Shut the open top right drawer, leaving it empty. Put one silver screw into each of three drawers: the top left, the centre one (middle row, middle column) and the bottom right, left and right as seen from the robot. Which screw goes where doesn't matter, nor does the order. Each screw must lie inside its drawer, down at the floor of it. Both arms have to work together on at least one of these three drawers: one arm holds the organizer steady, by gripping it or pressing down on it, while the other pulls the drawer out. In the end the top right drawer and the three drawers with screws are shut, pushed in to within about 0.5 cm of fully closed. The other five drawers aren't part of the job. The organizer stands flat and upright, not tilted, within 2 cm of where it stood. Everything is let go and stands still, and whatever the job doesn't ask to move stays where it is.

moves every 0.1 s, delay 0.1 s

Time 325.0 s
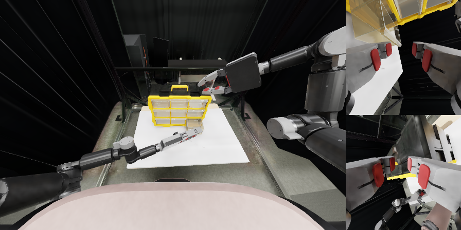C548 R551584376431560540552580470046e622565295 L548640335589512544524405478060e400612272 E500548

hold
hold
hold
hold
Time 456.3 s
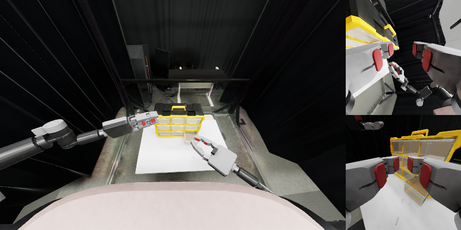C549 R535659333426510567567501574027e613620209 L473615348589508545520405477061e343586260 E500548

hold
hold
hold
hold
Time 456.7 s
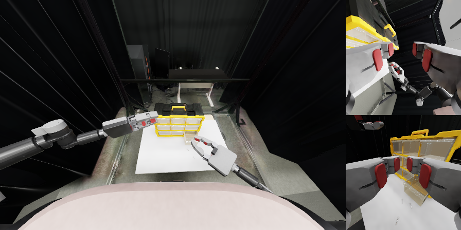C549 R535659333426510567567501574027e613620209 L473615348589508545520405477061e343586260 E500548

hold
hold
hold
hold
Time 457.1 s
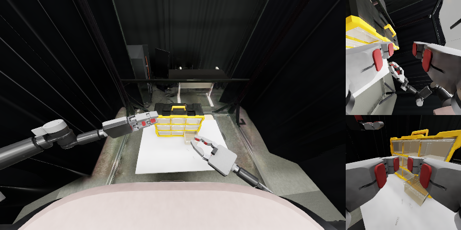C549 R535659333426510567567501574028e613620209 L473615348589508545520405477061e343586260 E500548

hold
hold
hold
hold
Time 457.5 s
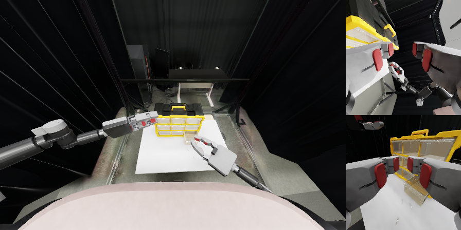C549 R535659333426510567567501574027e613620209 L473615348589508545520405477061e343586260 E500548

hold
hold
hold
hold
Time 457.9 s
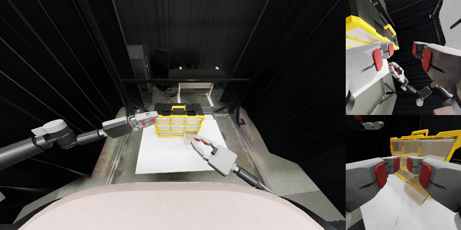C549 R535659333426510567567501574027e613620209 L473615348589508545520405477061e343586260 E500548

hold
hold
hold
hold
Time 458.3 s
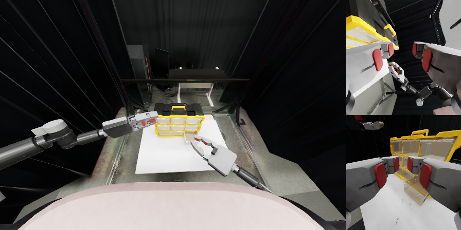C549 R535659333426510567567501574028e613620209 L473615348589508545520405477061e343586260 E500548

hold
hold
hold
hold
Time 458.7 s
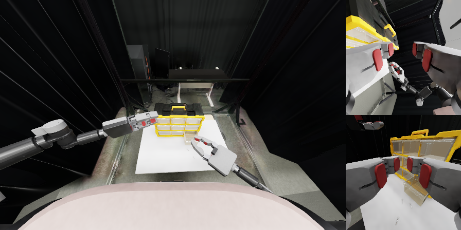C549 R535659333426510567567501574027e613620209 L473615348589508545520405477061e343586260 E500548

hold
hold
hold
hold
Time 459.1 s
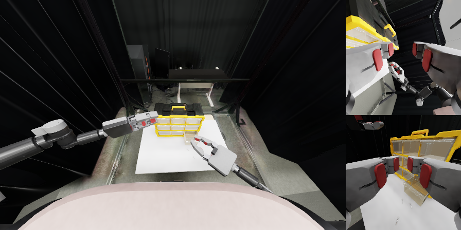C549 R535659333426510567567501574028e613620209 L473615348589508545520405477061e343586260 E500548

hold
hold
hold
hold
